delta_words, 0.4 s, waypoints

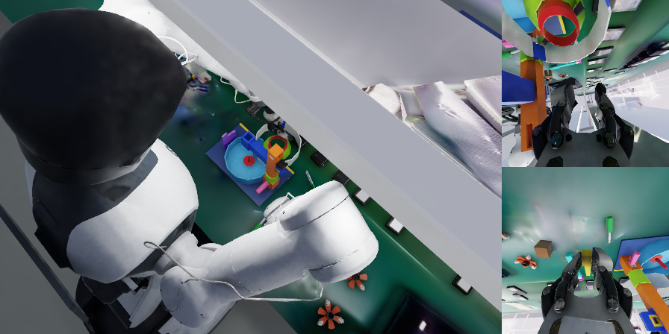R 75 1014 156, -5 100 0, -62 -3 78, 18. L 124 924 460, 52 80 -29, 68 -19 70, 34. Camera 1131, 0 94 35, 100 0 0

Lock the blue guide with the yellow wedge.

R left 53 up 69 away 102 tipaway 1 ccw 6 tipright 5 close 18 L right 0 tipaway 0 close 1
